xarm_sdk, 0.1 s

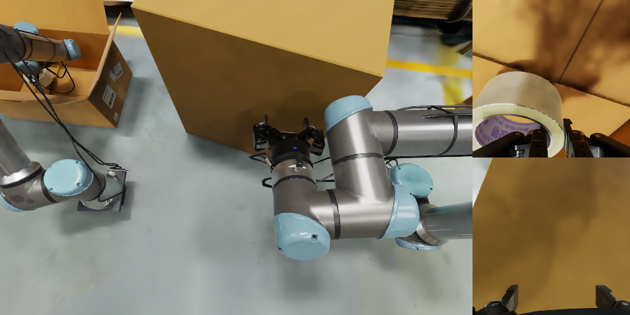R 81 -99 563, 88 -7 -47, 7 100 -1, 88. L 526 969 83, -14 50 -85, -97 -25 1, 20. Camera -196 19 1079, 33 -1 -94, 1 -100 1
right.set_servo_cartesian([80.8, -99.3, 562.9, -179.3, 62.2, 176.5])
right.set_gripper_position(850)
left.set_servo_cartesian([525.8, 968.9, 83.1, 179.5, 31.3, -75.6])
left.set_gripper_position(193)

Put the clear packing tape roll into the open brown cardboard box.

right.set_servo_cartesian([80.8, -99.3, 563.0, -179.4, 62.1, 176.3])
right.set_gripper_position(849)
left.set_servo_cartesian([525.3, 972.8, 79.2, 179.7, 31.8, -74.7])
left.set_gripper_position(0)
